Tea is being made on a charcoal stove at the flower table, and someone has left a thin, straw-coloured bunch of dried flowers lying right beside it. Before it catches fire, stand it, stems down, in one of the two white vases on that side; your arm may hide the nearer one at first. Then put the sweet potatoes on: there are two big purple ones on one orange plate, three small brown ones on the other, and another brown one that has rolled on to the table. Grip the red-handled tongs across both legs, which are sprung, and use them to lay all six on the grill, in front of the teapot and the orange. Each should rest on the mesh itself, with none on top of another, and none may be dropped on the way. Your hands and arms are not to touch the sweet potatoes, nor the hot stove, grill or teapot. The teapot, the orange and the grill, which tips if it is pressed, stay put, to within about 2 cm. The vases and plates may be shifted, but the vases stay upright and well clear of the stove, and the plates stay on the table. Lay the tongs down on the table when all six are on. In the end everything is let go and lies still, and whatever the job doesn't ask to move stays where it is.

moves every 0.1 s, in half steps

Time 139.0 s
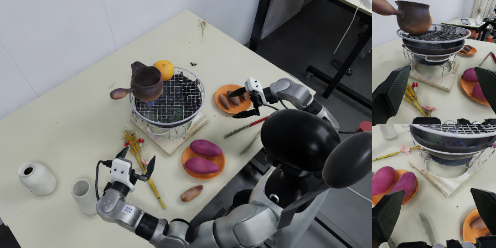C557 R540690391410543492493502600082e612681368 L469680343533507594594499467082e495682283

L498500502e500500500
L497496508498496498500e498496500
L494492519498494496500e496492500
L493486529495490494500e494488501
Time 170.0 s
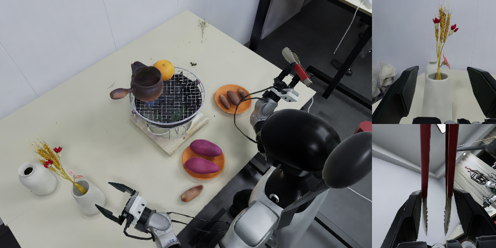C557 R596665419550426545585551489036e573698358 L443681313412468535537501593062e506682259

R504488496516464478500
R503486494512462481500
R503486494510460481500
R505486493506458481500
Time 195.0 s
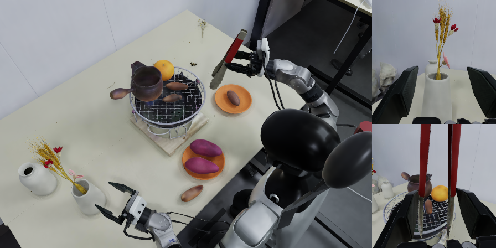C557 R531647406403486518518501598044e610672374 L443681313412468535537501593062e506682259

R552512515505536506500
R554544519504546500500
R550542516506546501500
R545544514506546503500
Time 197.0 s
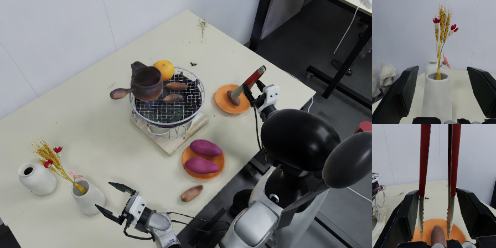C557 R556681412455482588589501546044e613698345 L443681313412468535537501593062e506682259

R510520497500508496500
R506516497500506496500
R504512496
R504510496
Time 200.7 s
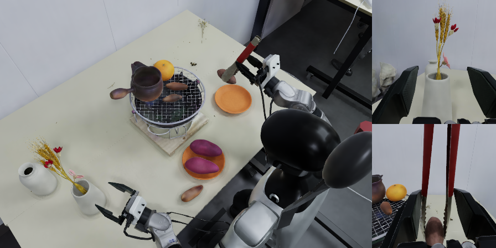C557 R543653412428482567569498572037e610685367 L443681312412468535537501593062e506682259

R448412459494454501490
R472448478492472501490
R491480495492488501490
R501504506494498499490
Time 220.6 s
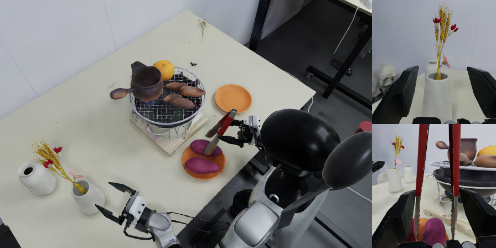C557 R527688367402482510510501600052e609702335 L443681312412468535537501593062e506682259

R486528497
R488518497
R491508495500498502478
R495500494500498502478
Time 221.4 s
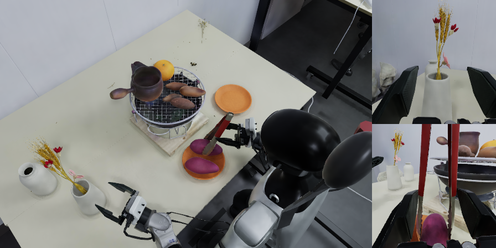C557 R525692367402482509509500600045e608702335 L443681312412468535537501593062e506682259

R498472496
R498444498500496502490
R498422504500492502490
R501400506498484502490
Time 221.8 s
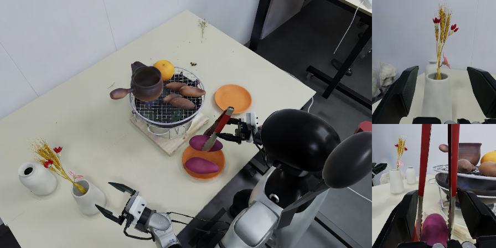C557 R524682367402482505505499600045e607702341 L443681312412468535537501593062e506682259

R501392508498478500490
R503386506496476500490
R505388508496476498490e474448617
R505390508494474499490e474432611
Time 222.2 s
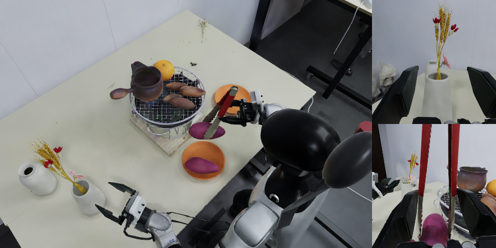C557 R524661368402481490490497599045e601696360 L443681312412468535537501593062e506682259

R505390512494474499490
R505386516490476501490
R506384518490478499490
R506424518490488499490
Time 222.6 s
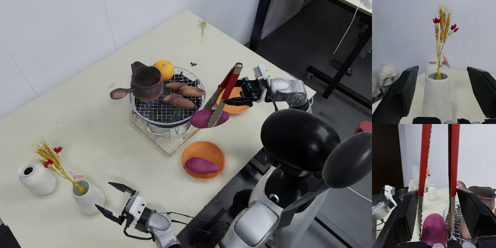C557 R524642368405482475475497597045e596682375 L443681312412468535537501593062e506682259

R505464516490496501490
R503494512494500501490
R505490510
R505490512
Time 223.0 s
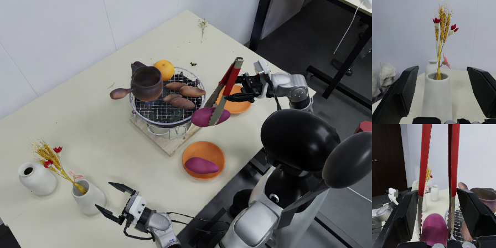C557 R524641368405482473473500596045e595679377 L443681312412468535537501593062e506682259

R503490512
R503490510
R503492506
R502494504
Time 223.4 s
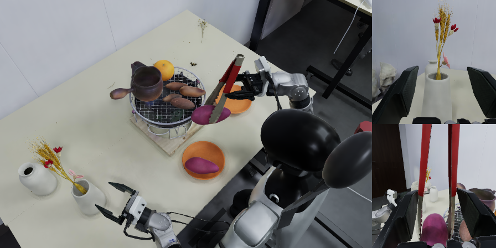C557 R524640370405481474474500597045e596679377 L443681312412468535537501593062e506682259

hold
hold
hold
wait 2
R474498504500508500490
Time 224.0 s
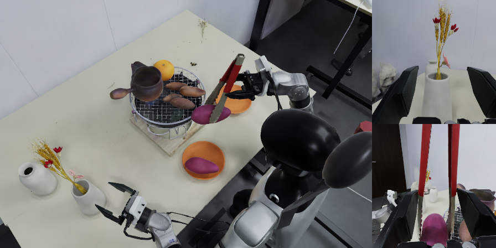C557 R524639370405481475474500597045e594678377 L443681312412468535537501593062e506682259

R449498511500516500490
R425500515498522500490
R415506520498526498490
R415508520498526498490
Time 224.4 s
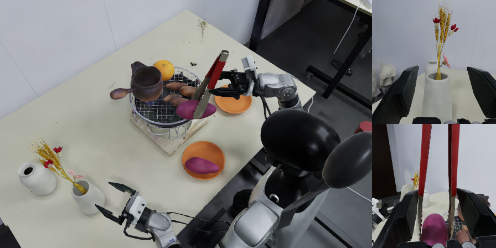C557 R512638372403480486486500599045e585677379 L443681312412468535537501593062e506682259

R416508522500528498490
R415508520500528498490
R417504520502528498490
R419508519502526498490
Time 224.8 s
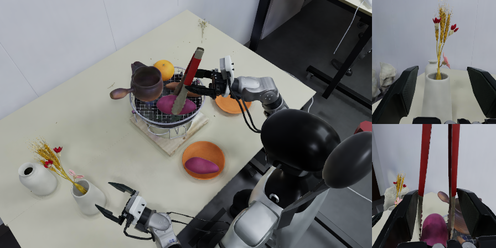C557 R498638375402480502502501600045e574676377 L443681312412468535537501593062e506682259

R417514520502528498490
R431514516502524500490
R459530508502514502490
R482546504504506502490
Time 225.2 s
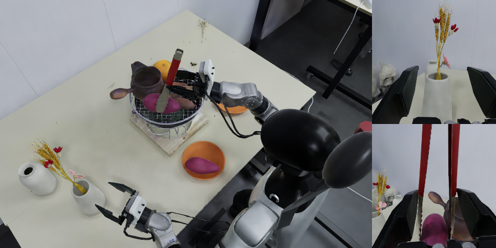C557 R488642379403482514514501599045e567676375 L443681312412468535537501593062e506682259

R495542494
R497526488
R499506484503498506490
R499500484503498506490
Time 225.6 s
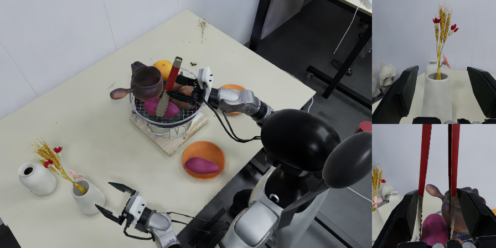C557 R487649380403482516516501599045e569681373 L443681312412468535537501593062e506682259

R499500486502498502514
R499500488502496502509
R499498488502496502505
R499496488
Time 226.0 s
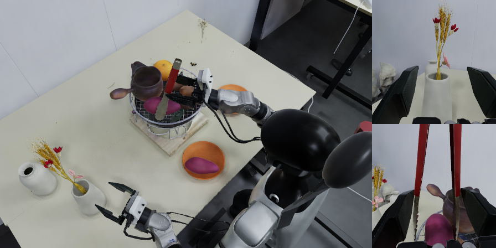C557 R487650379403481515515501599056e569681373 L443681312412468535537501593062e506682259

R499496490
R499496490
R507466491
R515438491
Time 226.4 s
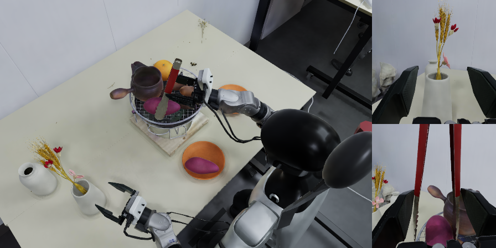C557 R487648378403481514515499599056e569681373 L443681312412468535537501593062e506682259

R522420494
R524420498
R537460483496492496500
R547496468496482496500
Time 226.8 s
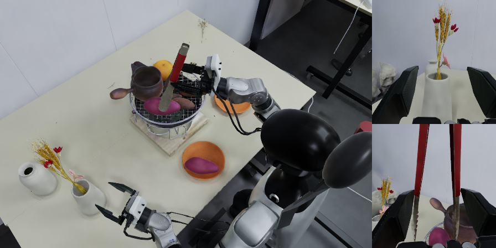C557 R492635376403480511512500599056e567673376 L443681312412468535537501593062e506682259

R560518454498474498500
R564520448500472500500
R565516444500470500500
R563526446500470500500
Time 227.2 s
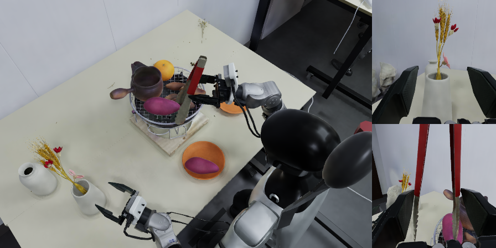C557 R503639368402481497497500600056e575679376 L443681312412468535537501593062e506682259

R562536452500470500500
R558542457500472500500
R551548463500478502500
R543556470500482504500
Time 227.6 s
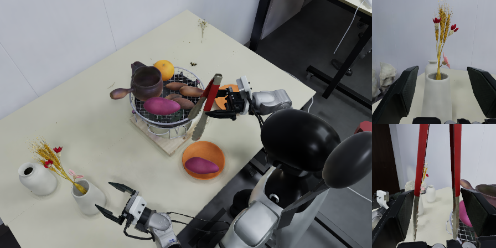C557 R513649361403482482481501598056e586687373 L443681312412468535537501593062e506682259

R538564478502486504500
R536562481502490504500
R536562479502494504500
R532558477
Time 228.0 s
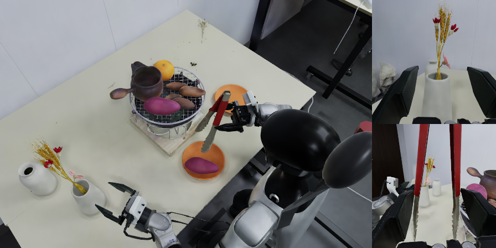C557 R519661358405481477476502597056e597695363 L443681312412468535537501593062e506682259

R520540480
R516534480
R516534482
R516536482e539502466
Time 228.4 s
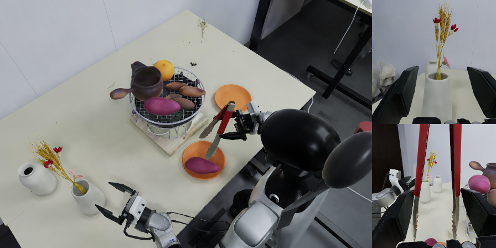C557 R523668356405480477477500597056e604698356 L443681312412468535537501593062e506682259

R513528485e532498477
R511524485
R509522489
R507520489
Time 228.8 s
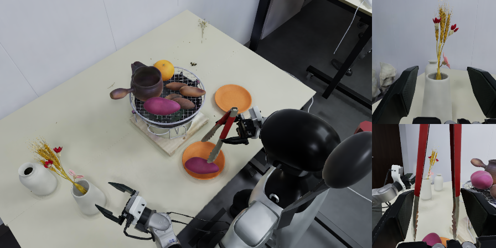C557 R524671355405480477476499597056e608698352 L443681312412468535537501593062e506682259

R507518489
R507520489
R507520489
R505514491e516494495
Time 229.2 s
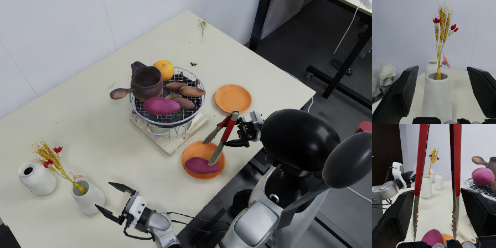C557 R525674354405480476476498597056e610698350 L443681312412468535537501593062e506682259

R503508494e512492501
R501506494
R501504494494498499500
R501506494494498499500
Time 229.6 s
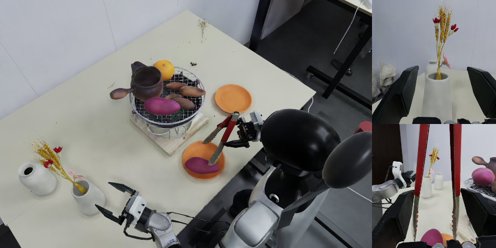C557 R526674354405480476476497597056e610698350 L443681312412468535537501593062e506682259

R501506494494498499500
R501504494
hold
hold
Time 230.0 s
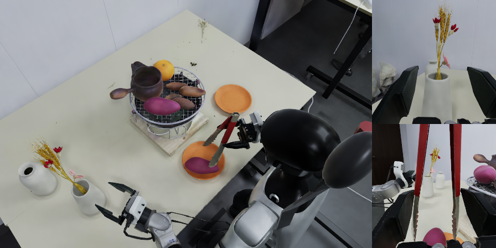C557 R526675353405480476475500597056e611698349 L443681312412468535537501593062e506682259

hold
hold
R495508494500510500500
R491520491500520500500
R486536483502534500500
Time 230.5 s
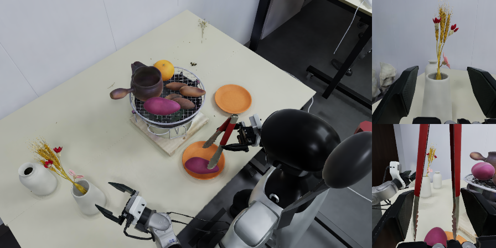C557 R525676352404480481481502598056e611699346 L443681312412468535537501593062e506682259

R482544478504540502500
R482542478506530501500
R480542482508516501500
R483542488506506499500
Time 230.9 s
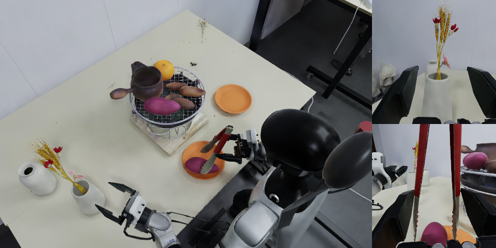C557 R522685350402480501500501600056e611701335 L443681312412468535537501593062e506682259

R483542491
R487534493
R489524493
R493510493502498500478
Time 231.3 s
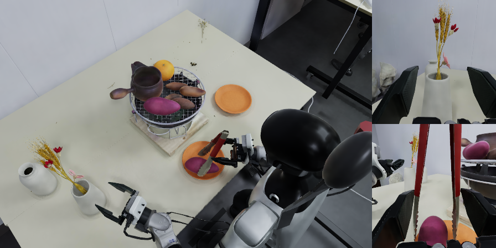C557 R520691350402480502502501600052e609701333 L443681312412468535537501593062e506682259

R497504492502498500478
R497500492502498500486
R497500492502498500486
R497500492502498500486
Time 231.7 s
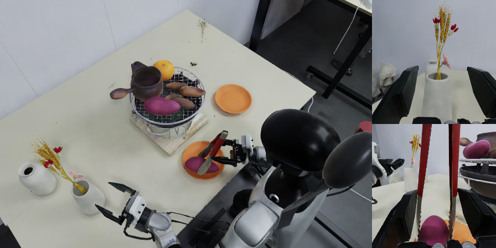C557 R520691350402480502502501600048e609702333 L443681312412468535537501593062e506682259

R497486494
R499472494
R498444502502492502490
R495424512502484502490
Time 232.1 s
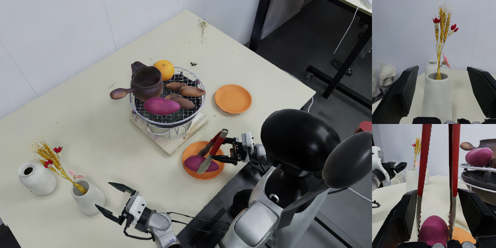C557 R519685350402480499499499600048e607702337 L443681312412468535537501593062e506682259

R492408527500472500490e463498602
R493402533498462498490e449486625
R495396537496460496490
R500392542492462497490
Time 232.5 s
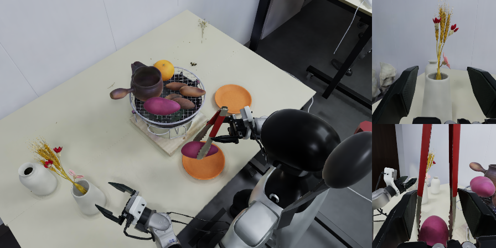C557 R517666355405479477477497597048e598698357 L443681312412468535537501593062e506682259

R504390546494464497490
R507390550492468497490
R509386551492470497490
R509382551492470499490
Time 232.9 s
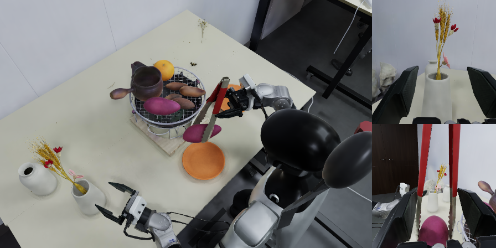C557 R517647361412481456456498590048e589685374 L443681312412468535537501593062e506682259

R508420539494482499490
R506460526492494501490
R505490514
R505488510
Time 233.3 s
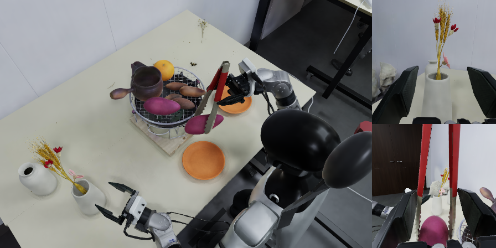C557 R517641363415481452451501587048e586678378 L443681312412468535537501593062e506682259

R505486510
R505486510
R505486508
R504490504
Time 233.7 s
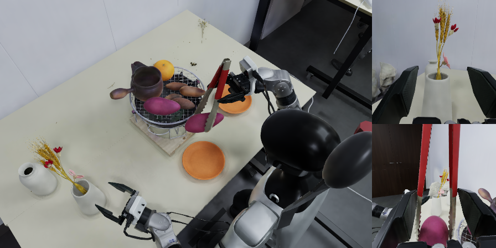C557 R518640365414480452451501587048e586678378 L443681312412468535537501593062e506682259

R502494502
hold
hold
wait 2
R500500518500510500490
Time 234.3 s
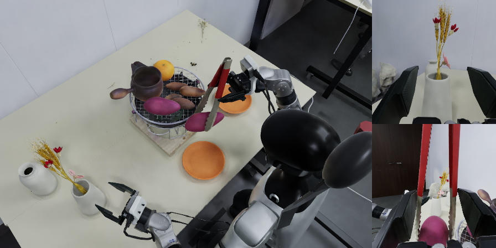C557 R518639365414480453452501587048e587678378 L443681312412468535537501593062e506682259

R501498538500520500490
R502496564500534500490
R501498582500544500490
R500500562500532500490
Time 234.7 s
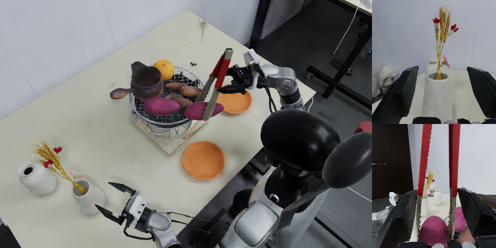C557 R518639374407479468467501595048e589677379 L443681312412468535537501593062e506682259

R500500562500534500490
R501498572502540500490
R498496585502550500490
R495496583502550500490
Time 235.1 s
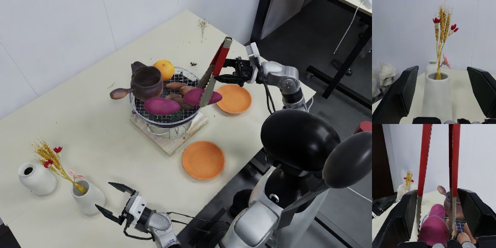C557 R518638384403480487486501599048e590677379 L443681312412468535537501593062e506682259

R491498577500550502490
R489496573500550502490
R484498564502550502490
R481500558502550500490
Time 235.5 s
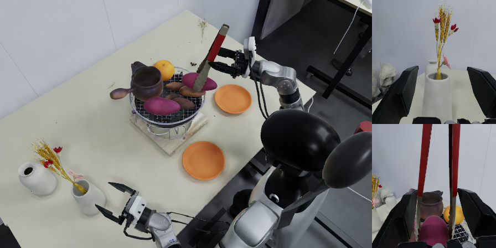C557 R517637397404479516516501599048e588677379 L443681312412468535537501593062e506682259

R479502554502550498490
R477502552502550498490
R476504550504550498490
R476506550502550498490
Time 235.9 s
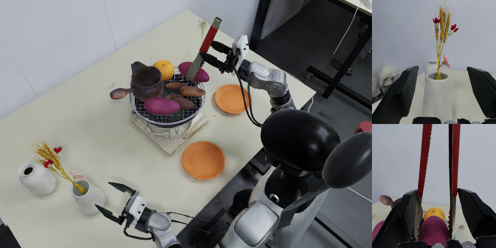C557 R513637406412479543543502590048e581677379 L443681312412468535537501593062e506682259

R479512552502552500490
R478518550504550500490
R485542534504536500490
R493556517506520499490
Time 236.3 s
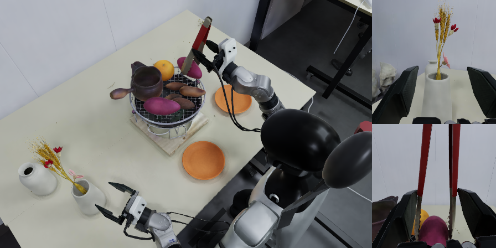C557 R509644415427481566567502574048e574679376 L443681312412468535537501593062e506682259

R498546502506508501490
R500526496506502501490
R497506492506500503490
R497506492
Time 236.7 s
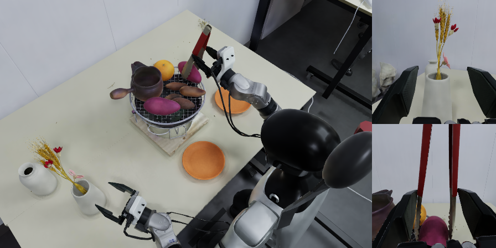C557 R510649416429480568569502573048e576683374 L443681312412468535537501593062e506682259

R497506492504500500514
R497506494504500498508
R497502494
R497496494
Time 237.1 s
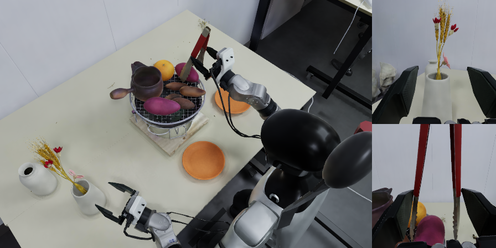C557 R509650416429480567569501573058e576684374 L443681312412468535537501593062e506682259

R497496494
R497496494
R501480492
R505464491
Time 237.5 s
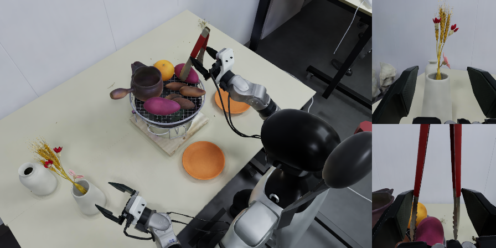C557 R509648414429479567569499573058e575683374 L443681312412468535537501593062e506682259

R511442489
R517430490
R520444494499490486500
R520464500501482472500
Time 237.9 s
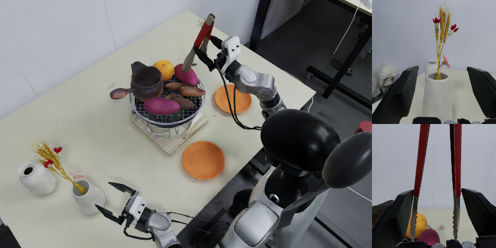C557 R512636413426480565567495574058e574675378 L443681312412468535537501593062e506682259

R516488505503476462500
R511502505500472460500
R511506507500472460500
R509510507500472460500
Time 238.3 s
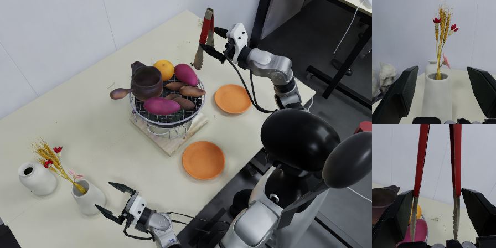C557 R515633413416493553554479582058e581664382 L443681312412468535537501593062e506682259

R511516505500472460500
R517522507500474460500
R525526508500476460500
R531530509498478460500
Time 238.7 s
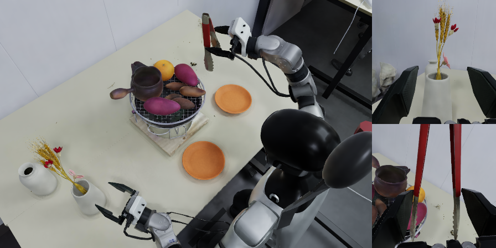C557 R517635413408514537531467589058e588654382 L443681312412468535537501593062e506682259

R537542505494480458500
R544552502494480458500
R552562499492484461500
R556566497491486463500
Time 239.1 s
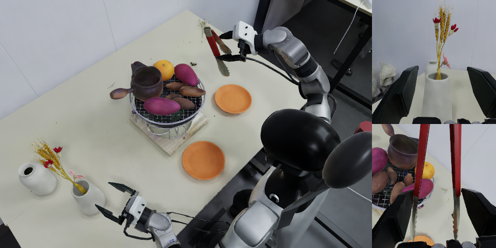C557 R526644412412540523508463593058e594648380 L443681312412468535537501593062e506682259

R544550496491490473500
R543552492489490473500
R547556492489490473500
R548552496492492475500
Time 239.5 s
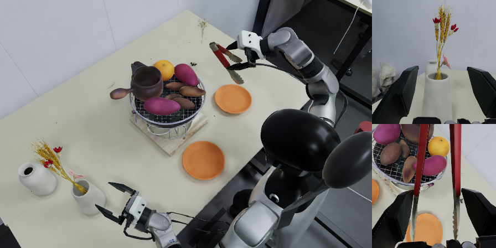C557 R533652410418555516496467594058e599647379 L443681312412468535537501593062e506682259

R545554492492490475500
R547558490493490470500
R543552492494492474500
R541554488495492472500
